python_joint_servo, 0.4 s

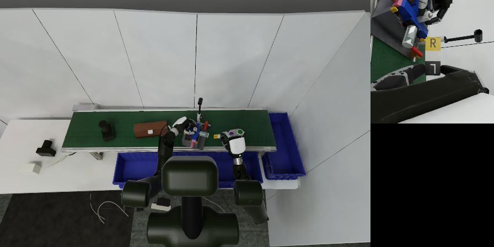R joints 9 -23 14 -11 -62 -1 -37, 377 -189 198, 77 50 -40, 46 2 89, 23, tips -5 125 170, -7 167 176, -15 118 112, -34 121 109, -54 124 107. L joints -23 -7 0 8 49 9 -42, 461 -35 126, -20 -83 -52, 97 -23 0, 22, tips 6 131 166, 8 174 170, 20 125 109, 38 127 108, 58 129 106. Camera -161 9 1270, 51 2 -86, -1 -100 -2
right.servo_j([0.162, -0.399, 0.245, -0.191, -1.085, -0.021, -0.647])
right.gripper.move(0.023)
right.move_thumb(-0.005, 0.125, 0.170)
right.move_index(-0.007, 0.167, 0.176)
right.move_middle(-0.015, 0.118, 0.112)
right.move_ring(-0.034, 0.121, 0.109)
right.move_little(-0.054, 0.124, 0.107)
left.servo_j([-0.393, -0.130, 0.008, 0.133, 0.858, 0.160, -0.738])
left.gripper.move(0.022)
left.move_thumb(0.006, 0.131, 0.166)
left.move_index(0.008, 0.174, 0.170)
left.move_middle(0.020, 0.125, 0.109)
left.move_ring(0.038, 0.127, 0.108)
left.move_little(0.058, 0.129, 0.106)

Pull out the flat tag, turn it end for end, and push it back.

right.gripper.move(0.000)
left.servo_j([-0.392, -0.129, 0.005, 0.133, 0.854, 0.160, -0.738])
left.gripper.move(0.042)
left.move_thumb(0.006, 0.127, 0.168)
left.move_index(0.008, 0.179, 0.172)
